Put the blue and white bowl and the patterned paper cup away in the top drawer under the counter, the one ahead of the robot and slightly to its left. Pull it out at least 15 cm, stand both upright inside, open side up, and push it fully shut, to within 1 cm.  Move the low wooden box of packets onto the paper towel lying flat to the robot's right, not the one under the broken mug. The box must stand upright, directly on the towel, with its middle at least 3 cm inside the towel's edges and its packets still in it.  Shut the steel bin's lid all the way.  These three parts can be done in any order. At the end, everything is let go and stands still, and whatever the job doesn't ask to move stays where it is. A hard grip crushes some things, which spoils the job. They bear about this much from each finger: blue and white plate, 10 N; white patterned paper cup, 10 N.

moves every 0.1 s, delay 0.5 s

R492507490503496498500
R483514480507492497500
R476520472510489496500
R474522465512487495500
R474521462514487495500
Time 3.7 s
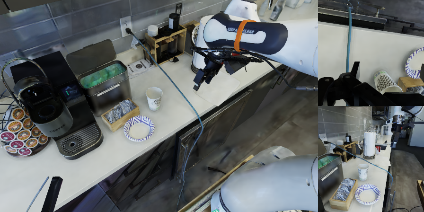C551 R547645399476597490432476431088e588554292

R476519462514487496500
R477519462514488496500
R477519463515488496500
R477520464515488496500
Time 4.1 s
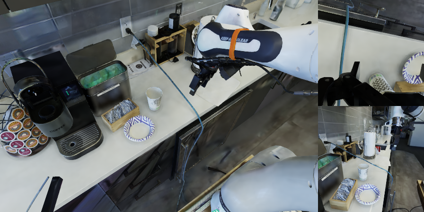C551 R541649395480598492437480425088e589554290

R477520464515488496500
R477520464514488496500
R478519466514488496500
R477519467514488496500
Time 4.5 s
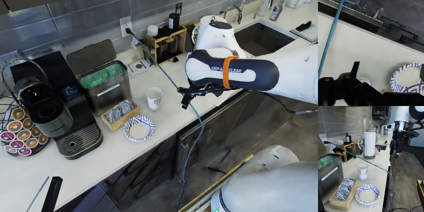C551 R533656385485599499448492415088e592556282

R477520467514488496500
R477520468514488496500
R477520468514488497460
R477520469514488497460
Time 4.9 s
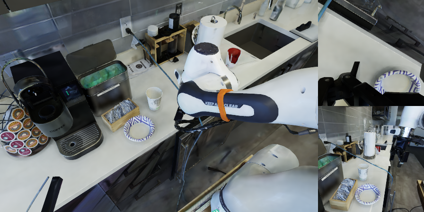C551 R524663375490599509460504409088e595558276

R478519469514488497460
R477519470514488496460
R476520470514488496461
R475521470513488496471e493491522
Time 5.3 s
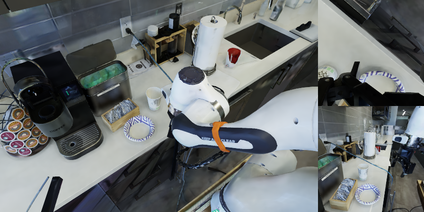C551 R515670363493598520475518405085e596560273

R473523469512488497481e483488523
R470526468510487497491
R470527468510488496500
R470529471510488496500
